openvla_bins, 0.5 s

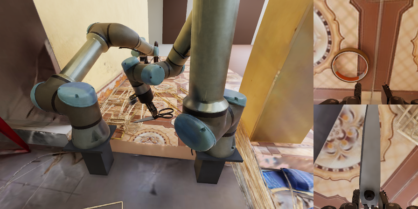R -12 59 727, 31 75 58, -41 -45 79, 26. L -121 -353 1361, 3 63 78, -100 -4 7, 28. Camera 531, 0 -87 -50

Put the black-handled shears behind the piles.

172 70 211 128 91 107 1 128 128 128 128 128 128 83
